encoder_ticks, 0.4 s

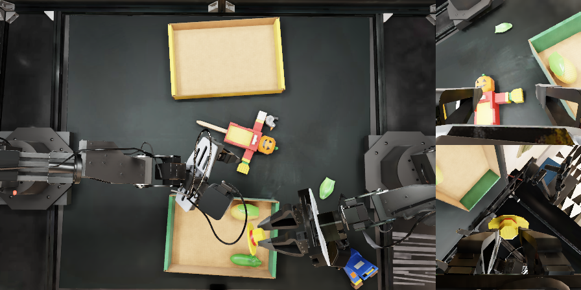R joints 20 -21 56 8 -15 -135, -124 -85 222, -29 89 -34, -66 7 75, 28. L joints -2 4 27 -2 14 33, -10 -23 146, -4 -72 -69, -86 38 -34, 61. Camera 1 3 847, 7 0 -100, 1 -100 0
2277,1813,2685,2138,1879,508,28,2023,2096,2358,2026,2209,2428,61

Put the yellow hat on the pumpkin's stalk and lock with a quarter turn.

2311,1767,2601,1959,2183,563,17,2077,2264,2106,2012,2478,2403,62
